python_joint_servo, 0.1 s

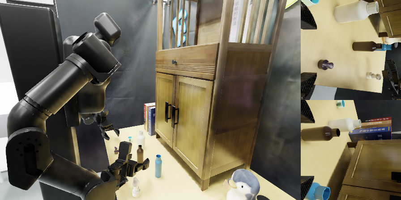R joints 45 -19 7 -91 1 -35 28, 181 -109 126, 66 69 -31, 72 -70 -1, 91. L joints 30 23 13 -53 6 -59 -75, 100 269 74, 33 -84 -42, -93 -37 2, 77. Camera -26 -759 644, 37 89 -27, 92 -39 0
right.servo_j([0.783, -0.324, 0.118, -1.587, 0.014, -0.616, 0.487])
right.gripper.move(0.091)
left.servo_j([0.517, 0.403, 0.235, -0.928, 0.111, -1.022, -1.306])
left.gripper.move(0.077)

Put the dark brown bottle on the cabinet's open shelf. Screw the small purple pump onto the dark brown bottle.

right.servo_j([0.744, -0.331, 0.174, -1.528, 0.034, -0.657, 0.457])
right.gripper.move(0.090)
left.servo_j([0.449, 0.397, 0.206, -0.798, 0.110, -1.116, -1.341])
left.gripper.move(0.076)
